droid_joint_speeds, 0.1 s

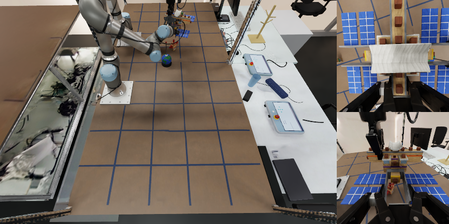R joints 99 -84 124 -166 -38 -47, 474 42 288, 24 84 -48, 96 -28 -1, 63. L joints -95 -87 -100 -83 89 12, 458 196 314, 3 -2 -100, -29 -96 1, 32. Camera 434 -1131 991, -1 49 -87, 100 -1 -1

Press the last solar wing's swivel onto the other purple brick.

[0.01, 0.01, -0.01, -0.01, -0.01, 0.02, 0.74, 0.00, 0.00, 0.00, 0.00, 0.00, 0.00, 1.00]
